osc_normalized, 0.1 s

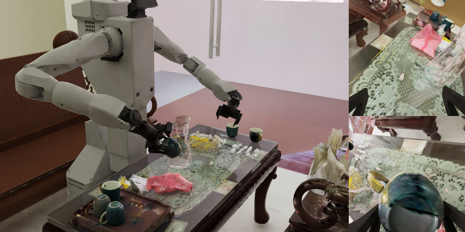R 524 -335 253, 39 64 -66, 37 -77 -52, 70. L 518 218 189, 21 -93 -31, -90 -31 32, 89. Camera 1363 -1508 912, -53 77 -34, 82 57 0

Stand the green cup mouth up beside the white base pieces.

[0.019, 0.089, 0.001, 0.071, 0.003, -0.002, 0.35, 0.014, -0.056, 0.004, -0.052, -0.005, 0.002, -1.00]
